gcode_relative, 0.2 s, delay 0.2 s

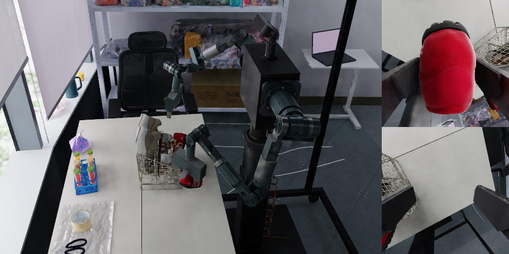R 409 -342 236, 13 -23 -97, -42 -89 16, 80. L 369 173 192, 1 -25 -97, 72 -67 19, 67. Camera 500 1497 1386, -9 -82 -56, -99 11 0

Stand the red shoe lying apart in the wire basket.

T1 G91 G1 X0.0 Y-0.3 Z0.3
T2 G91 G1 X3.1 Y-34.4 Z18.0 A3.6 B-7.5 C-9.7 S26.6
